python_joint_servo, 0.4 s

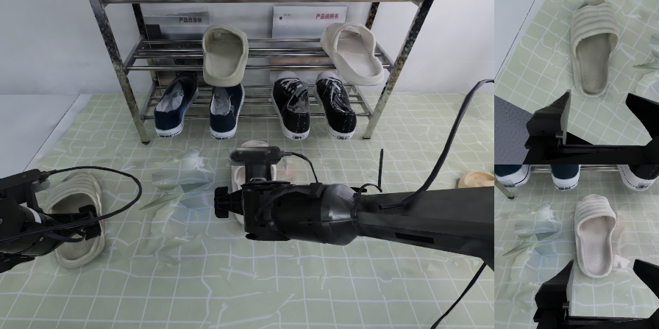R joints 58 110 -71 -51 45 92, 320 5 81, 61 -1 -80, 1 -100 2, 100. L joints 5 66 -30 12 35 -33, 232 346 86, 36 17 -92, 44 -90 0, 100. Camera 9 26 518, 68 0 -73, 0 -100 0
right.servo_j([1.014, 1.912, -1.234, -0.882, 0.777, 1.602])
right.gripper.move(0.100)
left.servo_j([0.088, 1.155, -0.523, 0.214, 0.609, -0.583])
left.gripper.move(0.100)

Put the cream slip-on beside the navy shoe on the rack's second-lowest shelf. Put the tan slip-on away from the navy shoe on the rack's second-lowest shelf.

right.servo_j([0.965, 2.039, -1.205, -1.050, 0.652, 1.769])
right.gripper.move(0.101)
left.servo_j([0.113, 1.410, -0.456, 0.401, 0.307, -0.769])
